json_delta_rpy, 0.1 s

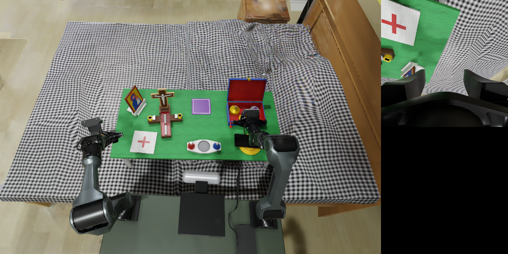R 499 -265 333, 86 2 -50, -3 100 -1, 41. L 263 397 459, 49 18 -85, -34 94 0, 61. Camera -138 21 1347, 47 1 -88, 5 -100 2

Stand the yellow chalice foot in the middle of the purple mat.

{"right": {"position": {"x": 1.7, "y": 0.1, "z": -2.4}, "grip": 0.48}, "left": {"grip": 0.72}}
